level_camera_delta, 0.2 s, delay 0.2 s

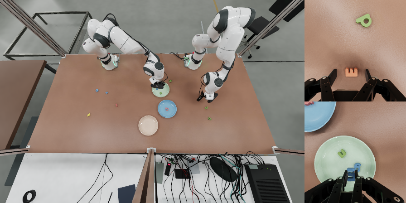R 57 980 521, 3 100 2, -98 3 20, 23. L 511 1039 404, 0 100 0, -73 0 -69, 74. Camera 1051, -1 94 33, 100 1 0

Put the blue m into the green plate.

R523530491498503503478 L500498501500500500499
